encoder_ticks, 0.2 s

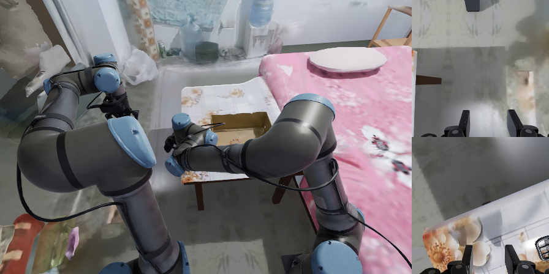R joints -39 -123 -94 -54 90 -17, 507 105 33, 1 0 -100, 93 -37 1, 37. L joints -73 -110 -78 -95 93 197, 577 359 242, -26 0 -97, 1 100 0, 44. Camera -109 42 909, 68 -3 -74, -8 -100 -3
1605,652,975,1429,3070,1851,37,1219,794,1157,968,3107,4286,44

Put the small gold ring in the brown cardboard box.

1600,645,983,1428,3078,1850,38,1219,794,1157,968,3107,4286,45
